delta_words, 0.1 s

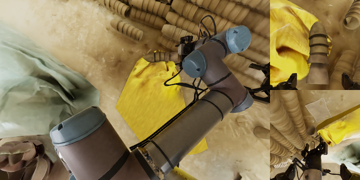R 383 505 80, -78 43 46, -51 -1 -86, 87. L 169 656 217, -33 93 17, -1 -18 98, 88. Camera 754, -8 100 5, 100 8 0

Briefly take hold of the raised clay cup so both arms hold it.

R right 0 tipaway 0 open 1 L left 12 down 23 away 3 cw 1 close 21
